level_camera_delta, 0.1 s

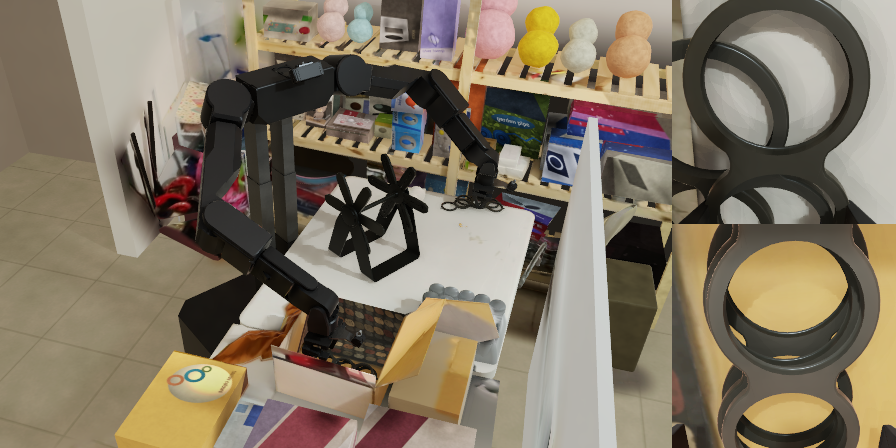R -30 1204 1172, 1 100 1, -37 1 -93, 77. L 500 1211 1909, -4 99 12, -28 10 -95, 50. Base. Camera 1233, 0 56 83, 100 0 0

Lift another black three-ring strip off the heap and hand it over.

R498500500500501501501 L500499500500500500490 B500500500
